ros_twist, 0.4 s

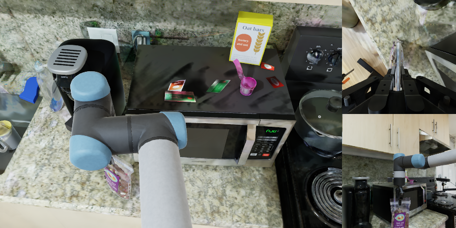R 580 49 210, 0 1 -100, 68 -73 0, 8. Camera 141 -5 920, 60 -16 -78, -26 -97 0

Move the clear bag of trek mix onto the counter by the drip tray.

twist: {linear: {x: 0.118, y: 0.237, z: 0.001}, angular: {x: 0.00, y: 0.00, z: 0.00}}
gripper: {position: 0.000}
